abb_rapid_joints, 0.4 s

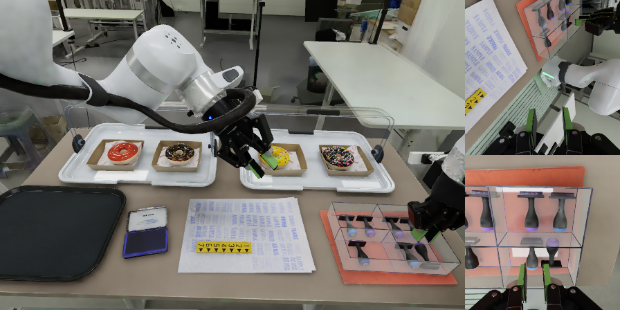R joints 30 -51 -38 -166 -29 116 21, 282 -430 83, -6 3 -100, -1 -100 -3, 23. L joints -22 4 -14 -117 -57 109 14, 344 -73 211, -46 -67 -58, -14 -60 79, 38. Camera -65 3 573, 78 -1 -63, 1 -100 3
T_ROB_R: MoveAbsJ [30.0,-51.1,-38.3,-166.0,-29.4,115.9,21.1], vmax, fine, tool0;
T_ROB_R: g_MoveTo 23.5;
T_ROB_L: MoveAbsJ [-22.0,3.6,-13.7,-116.9,-57.5,109.0,13.6], vmax, fine, tool0;
T_ROB_L: g_MoveTo 37.6;

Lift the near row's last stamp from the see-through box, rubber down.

T_ROB_R: MoveAbsJ [29.9,-48.1,-33.6,-165.4,-31.8,113.1,25.3], vmax, fine, tool0;
T_ROB_L: g_MoveTo 38.0;
